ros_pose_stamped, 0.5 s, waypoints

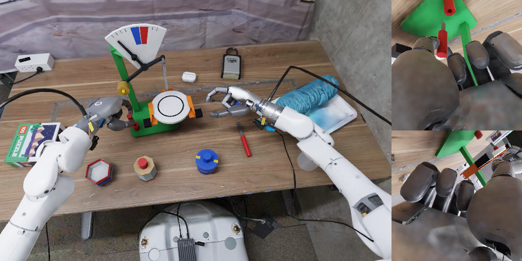R 546 -115 153, -9 90 -42, -99 -10 -1, 46, tips -48 -137 237, -46 -193 238, -14 -136 142, 7 -136 145, 23 -142 130. L 555 155 133, 20 -34 -92, 98 12 17, 12, tips -33 153 227, -34 176 229, -12 139 144, 10 141 147, 28 145 133. Camera 98 -4 788, 50 -7 -86, -13 -99 0
right_pose: {position: {x: 0.5464, y: -0.1150, z: 0.1532}, orientation: {x: -0.629, y: 0.563, z: 0.395, w: 0.363}}
right_gripper: {position: 0.0463}
right_thumb: {thumb_x: -0.0484, thumb_y: -0.1368, thumb_z: 0.2374}
right_index: {index_x: -0.0460, index_y: -0.1934, index_z: 0.2380}
right_middle: {middle_x: -0.0143, middle_y: -0.1362, middle_z: 0.1420}
right_ring: {ring_x: 0.0074, ring_y: -0.1358, ring_z: 0.1452}
right_little: {little_x: 0.0231, little_y: -0.1415, little_z: 0.1297}
left_pose: {position: {x: 0.5546, y: 0.1554, z: 0.1330}, orientation: {x: 0.662, y: 0.721, z: -0.058, w: 0.194}}
left_gripper: {position: 0.0120}
left_thumb: {thumb_x: -0.0331, thumb_y: 0.1527, thumb_z: 0.2272}
left_index: {index_x: -0.0338, index_y: 0.1756, index_z: 0.2288}
left_middle: {middle_x: -0.0122, middle_y: 0.1388, middle_z: 0.1444}
left_ring: {ring_x: 0.0101, ring_y: 0.1406, ring_z: 0.1470}
left_little: {little_x: 0.0284, little_y: 0.1446, little_z: 0.1331}

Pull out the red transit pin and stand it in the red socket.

right_pose: {position: {x: 0.5463, y: -0.1149, z: 0.1531}, orientation: {x: -0.629, y: 0.562, z: 0.395, w: 0.363}}
right_gripper: {position: 0.0475}
right_thumb: {thumb_x: -0.0484, thumb_y: -0.1371, thumb_z: 0.2374}
right_middle: {middle_x: -0.0143, middle_y: -0.1362, middle_z: 0.1419}
left_pose: {position: {x: 0.5773, y: 0.1598, z: 0.1128}, orientation: {x: 0.637, y: 0.741, z: -0.113, w: 0.178}}
left_gripper: {position: 0.0000}
left_thumb: {thumb_x: -0.0332, thumb_y: 0.1525, thumb_z: 0.2273}
